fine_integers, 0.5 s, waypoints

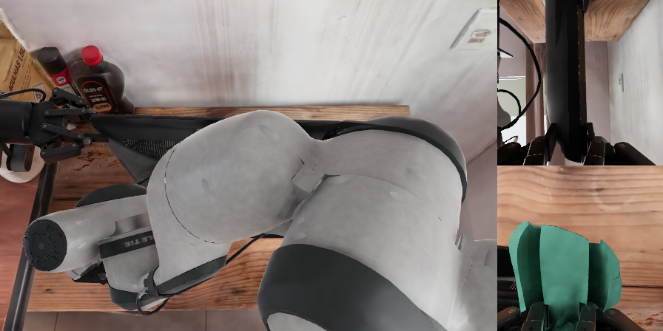R 342 223 144, 33 -7 -94, 5 100 -5, 30. L 453 234 379, 2 -98 -21, 100 2 3, 37. Camera 120 -20 975, 40 0 -92, -1 -100 0
34175,22251,14403,569,28049,-862,3042,45301,23423,37871,13580,13489,-10704,3727

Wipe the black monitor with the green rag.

33488,22645,14399,479,28147,-756,12,45298,23426,37868,13585,13494,-10703,46
